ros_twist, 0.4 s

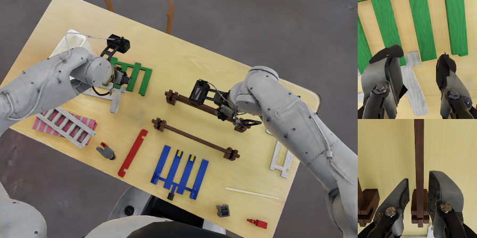R 465 8 124, 0 25 -97, 100 0 0, 20. L 454 364 82, 34 -7 -94, -2 -100 6, 34. Camera 204 42 920, 22 9 -97, 39 -92 0

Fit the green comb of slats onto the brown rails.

right_twist: {linear: {x: 0.000, y: 0.000, z: 0.000}, angular: {x: 0.00, y: 0.00, z: 0.00}}
right_gripper: {position: 0.020}
left_twist: {linear: {x: 0.054, y: 0.082, z: -0.051}, angular: {x: 0.16, y: 0.45, z: 0.36}}
left_gripper: {position: 0.034}
